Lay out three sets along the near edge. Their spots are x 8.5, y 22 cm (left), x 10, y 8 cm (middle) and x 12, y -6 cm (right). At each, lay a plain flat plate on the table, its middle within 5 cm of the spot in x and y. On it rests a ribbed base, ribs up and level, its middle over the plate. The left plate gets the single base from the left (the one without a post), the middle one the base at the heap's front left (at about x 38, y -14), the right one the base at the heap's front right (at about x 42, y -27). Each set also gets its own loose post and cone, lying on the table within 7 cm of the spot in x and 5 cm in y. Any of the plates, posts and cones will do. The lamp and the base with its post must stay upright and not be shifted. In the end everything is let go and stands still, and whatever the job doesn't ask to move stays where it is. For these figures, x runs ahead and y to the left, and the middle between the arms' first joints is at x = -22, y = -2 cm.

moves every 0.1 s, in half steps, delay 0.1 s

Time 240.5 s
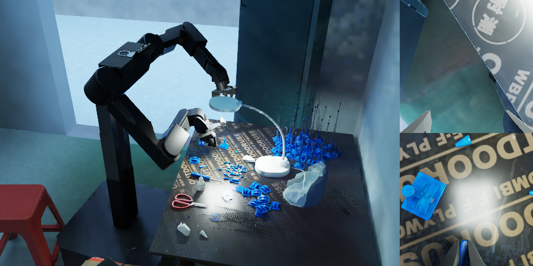C534 R518790653546589502501501400007e471750587 L534785728519596481428501430060e485701793

R505498567497476496494
R508500564496476498494
R508504564498476499494
R511502563498478499494
R511504563498478499494e526482542
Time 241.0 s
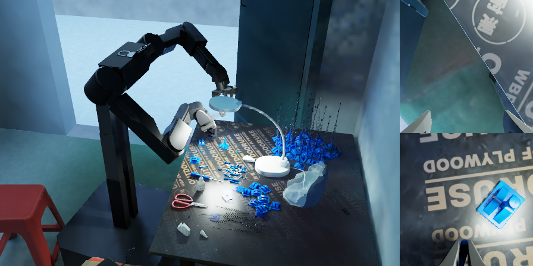C534 R519790671545588513524502403007e475750597 L534785728519596481428501430060e485701793

R515504565496478498494e525482544
R517502560494478495494
R524504556497480496494
R524512547496482498494
R528510534496486498494
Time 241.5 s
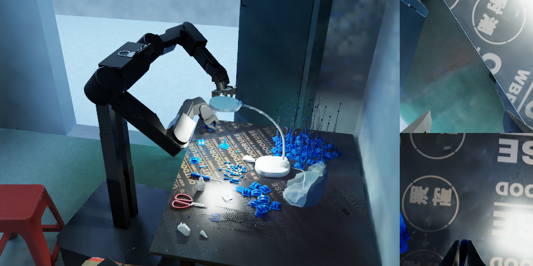C534 R521792688542588522544502410007e479748607 L534785728519596481428501430060e485701793

R522506528496490498494
R523500516497494496494
R517508506
R512514495
R506518492
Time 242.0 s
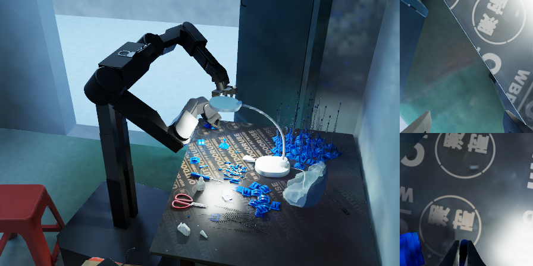C534 R524795693541588524550501413007e480748611 L534785728519596481428501430060e485701793

R505514494
R505512494
R503516495
R503518495
R501516494
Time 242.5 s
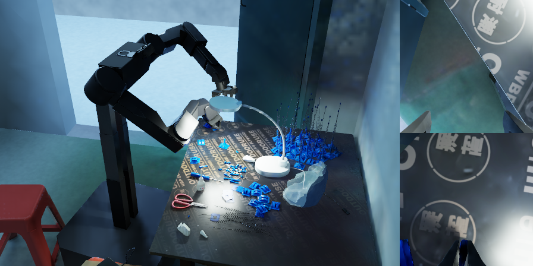C534 R525797693542588524549501413007e479748611 L534785728519596481428501430060e485701793

R499512493
R500510496
R501510494
R501510494
R500506496
